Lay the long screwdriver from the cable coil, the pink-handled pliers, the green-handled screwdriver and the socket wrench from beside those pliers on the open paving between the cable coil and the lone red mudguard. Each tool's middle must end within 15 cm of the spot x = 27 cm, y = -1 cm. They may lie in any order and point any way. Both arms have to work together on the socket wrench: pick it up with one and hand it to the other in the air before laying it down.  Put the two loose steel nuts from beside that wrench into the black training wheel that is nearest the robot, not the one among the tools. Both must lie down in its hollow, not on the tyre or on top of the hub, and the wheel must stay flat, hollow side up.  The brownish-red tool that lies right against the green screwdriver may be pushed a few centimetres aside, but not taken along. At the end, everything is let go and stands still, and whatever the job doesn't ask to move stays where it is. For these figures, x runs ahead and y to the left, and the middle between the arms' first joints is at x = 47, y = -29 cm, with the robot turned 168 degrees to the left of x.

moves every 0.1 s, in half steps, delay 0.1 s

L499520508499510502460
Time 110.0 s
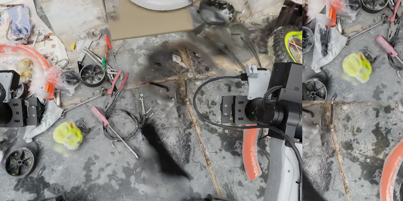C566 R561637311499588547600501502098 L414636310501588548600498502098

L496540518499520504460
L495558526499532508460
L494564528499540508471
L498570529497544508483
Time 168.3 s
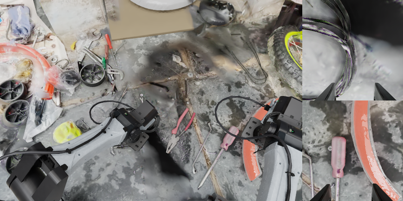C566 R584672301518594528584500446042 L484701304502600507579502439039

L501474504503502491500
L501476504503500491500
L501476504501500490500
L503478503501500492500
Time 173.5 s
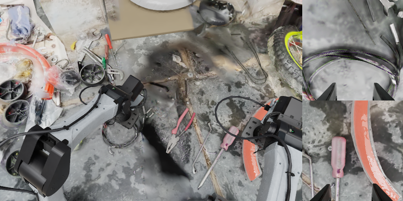C566 R584672301518594528584500446042 L474700324501600509588503452037

L474448586526476488483
L475454587525474490491
L472462585522474491500
L470466583522474491500
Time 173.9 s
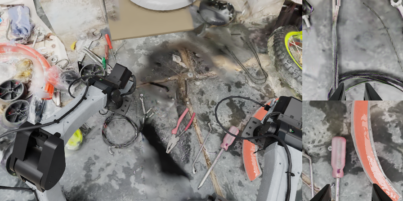C566 R584672301518594528584500446042 L468697335503598518593504463021

L470464585522474491500
L470462585522474491500
L469460587522474491500
L470460585524472492500
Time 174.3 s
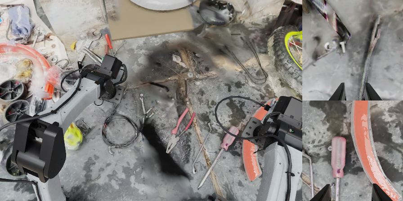C566 R584672301518594528584500446042 L460698349501596527597506477020

L469458587524472492500
L469458587524472492500
L467460586524472492500
L467460586524472492500
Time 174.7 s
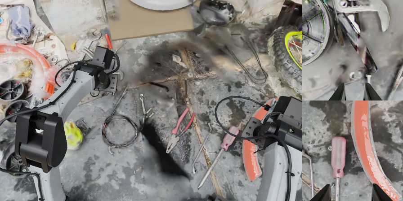C566 R584672301518594528584500446042 L454698362498594535599505491020

L468458584522474491500
L482458562520480492500
L484456556520482492500
L489456554517484493500
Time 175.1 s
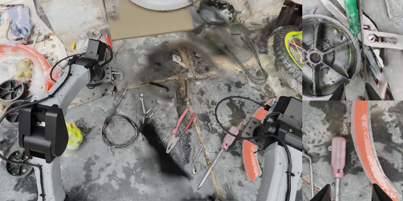C566 R584672301518594528584500446042 L447699372494591541600504504020

L486454557519484494500
L488458545517486493500
L490458539515488495500
L495456537515490495500
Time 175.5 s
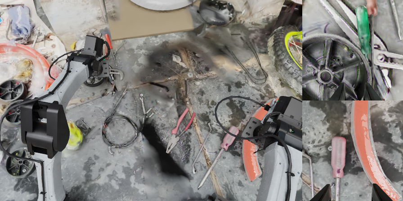C566 R584672301518594528584500446042 L444699378492589544599503510020

L498456535515490495500
L498456529513492494500
L498458529513492494500
L498456529513492494500
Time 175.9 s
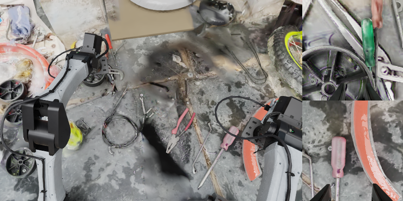C566 R584672301518594528584500446042 L442698382491588546599503514020

L498458529513492494500
L500458523512494496500
L504458518510494495500
L507458515510496495500
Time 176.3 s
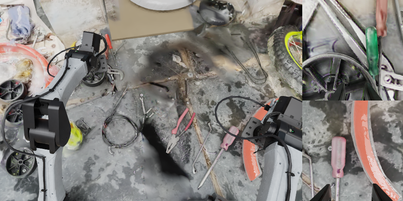C566 R584672301518594528584500446042 L441698384490588547599502517020

L508458513510496495500
L507458511510498497500
L507458511510498497500
L507462511508498496500
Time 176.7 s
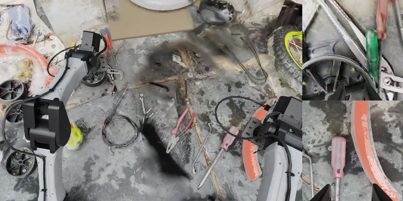C566 R584672301518594528584500446042 L441698385490587548598501518020

L506468506508500496500
L507476505
L506480500
L506482500
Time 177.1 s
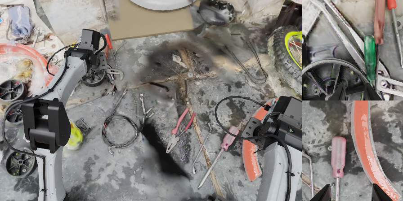C566 R584672301518594528584500446042 L441696386490586549598500519020

L504482499
L502482501
L503488499
L503498497
L501506496
